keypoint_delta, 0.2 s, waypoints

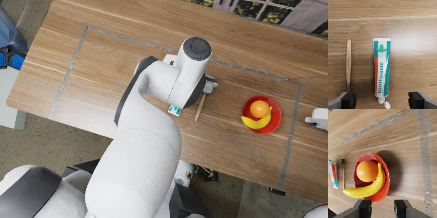R 534 701 71, -51 84 18, 79 54 -29, 26. L 78 718 220, -1 100 -1, -94 -1 34, 62. Camera 865, 0 99 17, 100 0 0

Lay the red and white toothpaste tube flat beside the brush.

done
